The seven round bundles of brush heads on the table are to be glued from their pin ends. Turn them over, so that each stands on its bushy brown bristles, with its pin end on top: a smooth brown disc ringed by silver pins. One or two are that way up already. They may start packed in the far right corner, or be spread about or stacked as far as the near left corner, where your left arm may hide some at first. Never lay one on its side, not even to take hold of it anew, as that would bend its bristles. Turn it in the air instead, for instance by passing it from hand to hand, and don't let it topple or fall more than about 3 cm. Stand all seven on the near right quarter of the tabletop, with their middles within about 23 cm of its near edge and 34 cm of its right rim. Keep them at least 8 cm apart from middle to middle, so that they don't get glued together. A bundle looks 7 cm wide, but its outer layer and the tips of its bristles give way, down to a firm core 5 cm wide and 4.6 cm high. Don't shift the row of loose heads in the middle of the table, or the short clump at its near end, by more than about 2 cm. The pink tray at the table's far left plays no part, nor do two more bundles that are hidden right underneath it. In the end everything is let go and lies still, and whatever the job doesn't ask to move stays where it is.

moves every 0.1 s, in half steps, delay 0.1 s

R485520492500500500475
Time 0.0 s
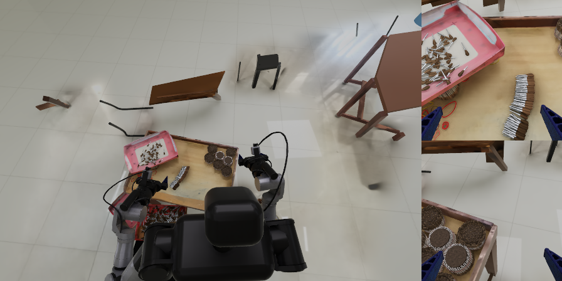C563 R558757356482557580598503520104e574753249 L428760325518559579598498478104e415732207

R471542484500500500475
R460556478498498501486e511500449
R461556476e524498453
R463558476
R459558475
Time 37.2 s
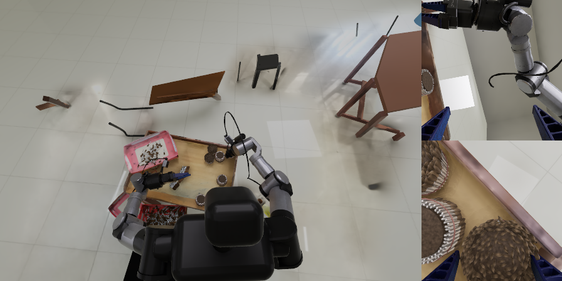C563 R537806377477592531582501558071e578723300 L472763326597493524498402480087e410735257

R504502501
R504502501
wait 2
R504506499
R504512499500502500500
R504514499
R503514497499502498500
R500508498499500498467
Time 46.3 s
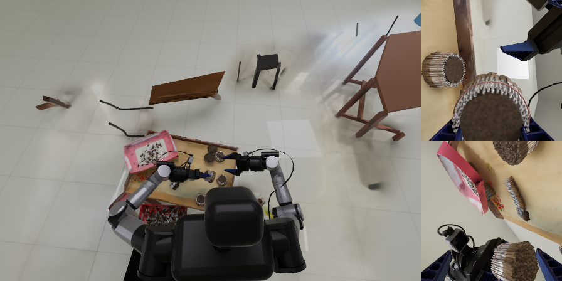C563 R521772344411542519525578443087e595741270 L503776325589544510545412485050e407726267

R503540538520478478500 L513526472506516534490
R503540538520476478500 L513530474508516533490e508476535
R501538537520476478500 L510530476510516534490e512482534
R499534535520476478500 L512528476512514532490
R500534531520476478500 L512528476514516533490
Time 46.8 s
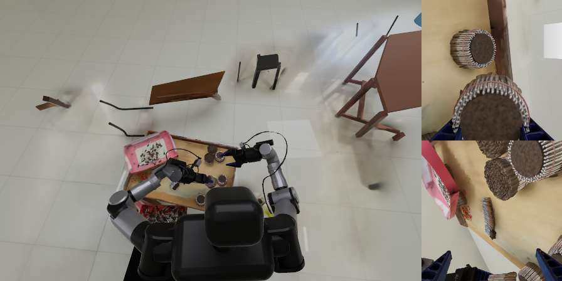C563 R522782354419558509553579471087e589732288 L504785319569572504570435472050e408718277

R499530527520478478500 L512530476514516533490
R498526522519478480500 L511528482517514531490
R499522520519476480500 L510528484519512530490
R501520519520478478500 L510530484519512530490
R500518516522478479500 L510530484519512530490
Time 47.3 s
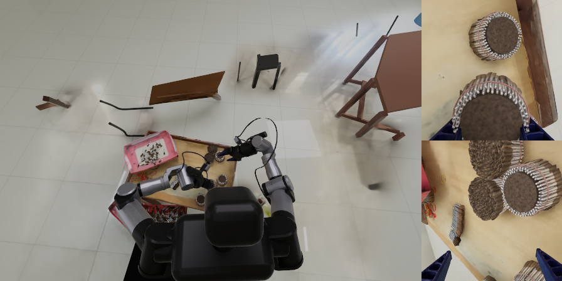C563 R523789360430571505571570498087e582724298 L505794315545588511582464456050e415717285

R498518514522476479500 L508530485521510530490
R499514512522476479500 L507530487521510530490
R499512512522476479500 L507532489521508530490
R499510510522476479500 L506542493517506523490e551540501
R496508509522476479500 L506552493512506518490e544542490
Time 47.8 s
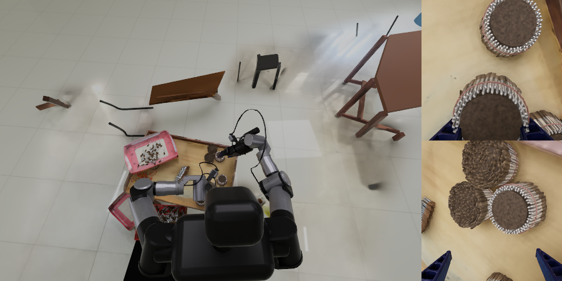C563 R523792364444582507580553527087e578721301 L506802314523594527584495446050e427723290

R496508507522474479500 L500548494506502510490
R498506508524474479500 L501536494
R499504506524476479500 L500518500
R499506504522476479500 L502506499
R499506504522474479500 L504500499498500500527
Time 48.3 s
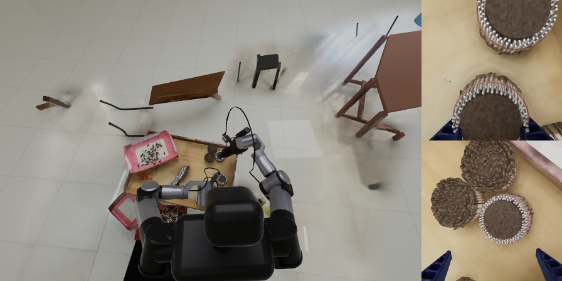C563 R523794365457589513580531551087e578721301 L505810313518594529584500446050e431728288

R499504506524474479500 L504500499498500500527
R499504506524476479500 L504498499500500500519
R499508504522476479500
R497508503516482486500 L498478493
R499506506511488490500e493510496 L493460488
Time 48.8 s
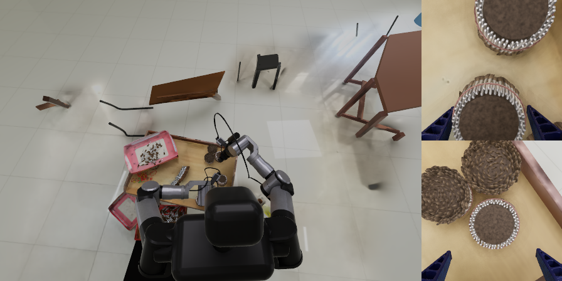C563 R524795367470593523570505571087e579722300 L505809313518594528584500446075e431728288

R501504504505494495500e493508496 L491450487
R495502497 L491456487
L492464490
L494472492
L496478493e493500496
